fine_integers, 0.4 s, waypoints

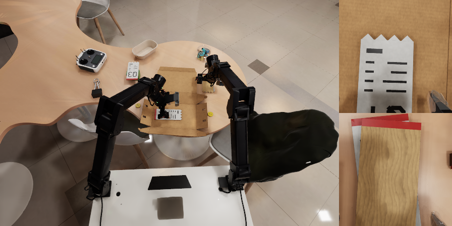R 576 -270 46, 41 -7 -91, -17 -99 0, 86. L 383 -12 51, -4 -46 -89, -100 7 1, 87. Camera -145 12 875, 53 -3 -85, -5 -100 1
57553,-26977,4570,30202,-2507,6633,8639,38283,-1197,5069,18782,-20111,4532,8746

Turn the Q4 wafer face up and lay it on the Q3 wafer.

58466,-27193,1015,30233,-2375,6609,8780,38286,-1196,5084,18785,-20114,4537,8762
